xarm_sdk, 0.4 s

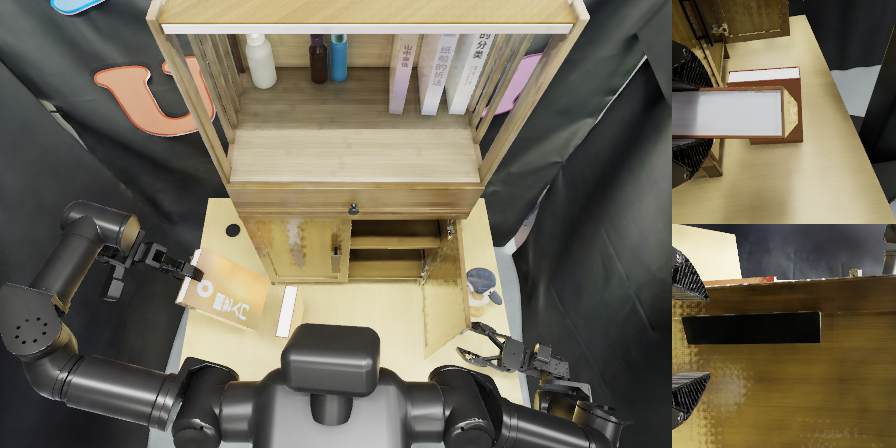R 200 -359 280, 37 92 -9, 93 -38 -1, 61. L 333 380 412, -12 -62 -77, 15 76 -64, 37. Camera -19 -11 1423, 45 1 -89, 1 -100 -1
right.set_servo_cartesian([199.9, -359.2, 279.9, -175.2, -85.0, 63.1])
right.set_gripper_position(494)
left.set_servo_cartesian([332.6, 380.0, 412.0, -140.6, 0.2, 169.1])
left.set_gripper_position(297)

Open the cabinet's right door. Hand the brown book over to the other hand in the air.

right.set_servo_cartesian([203.5, -362.7, 280.9, -178.7, -84.8, 66.6])
right.set_gripper_position(503)
left.set_servo_cartesian([305.3, 325.5, 448.0, -126.3, 1.0, 166.4])
left.set_gripper_position(0)
